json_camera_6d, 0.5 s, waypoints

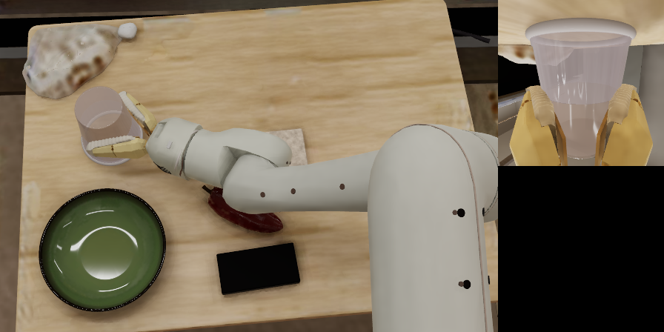R -230 -72 1119, -89 -33 32, -43 84 -34, 90. Camera 1083, 0 -37 -93
{"arm": {"position": [-0.230, -0.072, 1.119], "rotation": [0.155, 0.439, 0.885, -0.428, 0.837, -0.341], "gripper": 0.090}}

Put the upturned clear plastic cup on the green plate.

{"arm": {"position": [-0.230, -0.070, 1.089], "rotation": [0.157, 0.439, 0.884, -0.406, 0.845, -0.348], "gripper": 0.085}}
